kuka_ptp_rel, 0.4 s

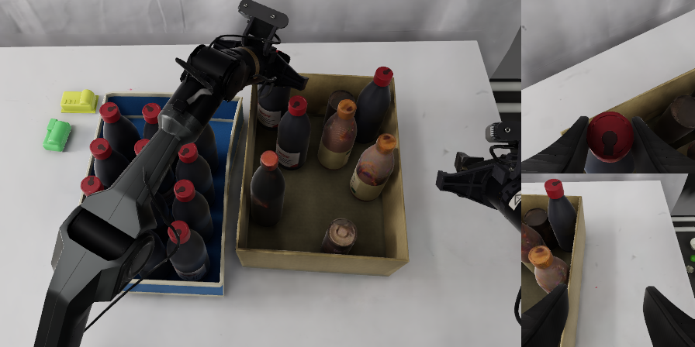R joints -3 59 -57 0 45 0, 298 -317 303, 76 -5 -64, -7 -100 0, 53. L joints -30 135 -137 -2 47 1, 545 -43 233, 65 -40 -64, -53 -85 -1, 30. Camera -3 0 865, 46 -2 -89, -2 -100 1

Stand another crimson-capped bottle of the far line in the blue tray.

R: GRIP(54.5)
L: PTP_REL {A1 -0.06, A2 -5.99, A3 -2.90, A4 0.74, A5 4.09, A6 -1.22}
L: GRIP(0.0)
